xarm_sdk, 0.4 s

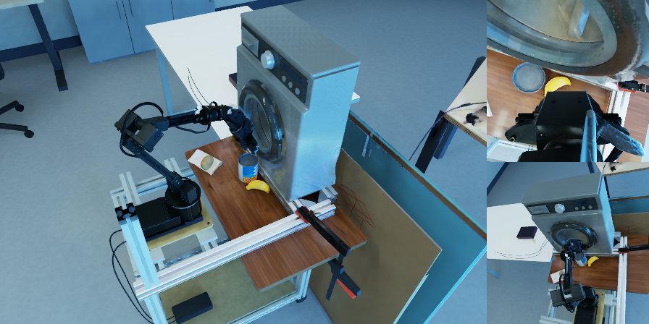R 226 43 202, 44 -6 -90, 31 -93 21, 26. Camera -124 -689 934, 29 65 -70, 91 -42 -1
arm.set_servo_cartesian([226.2, 42.7, 202.0, 167.0, -22.8, 23.5])
arm.set_gripper_position(455)

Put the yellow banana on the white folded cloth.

arm.set_servo_cartesian([223.8, 26.8, 163.1, 179.3, -19.9, 2.8])
arm.set_gripper_position(613)
